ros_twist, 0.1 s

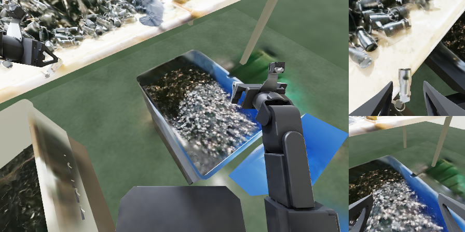R 557 -220 -7, 93 3 -38, 2 -100 -3, 99. L 622 425 49, 58 -15 -80, -23 -97 1, 45. Base. Camera 220 24 381, 50 0 -87, 0 -100 -1

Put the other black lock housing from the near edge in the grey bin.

right_twist: {linear: {x: 0.000, y: 0.000, z: 0.000}, angular: {x: 0.00, y: 0.00, z: 0.00}}
right_gripper: {position: 0.100}
left_twist: {linear: {x: 0.067, y: -0.008, z: -0.087}, angular: {x: 0.01, y: 0.06, z: 0.07}}
left_gripper: {position: 0.046}
cmd_vel: {linear: {x: 0.000, y: 0.000}, angular: {z: 0.00}}
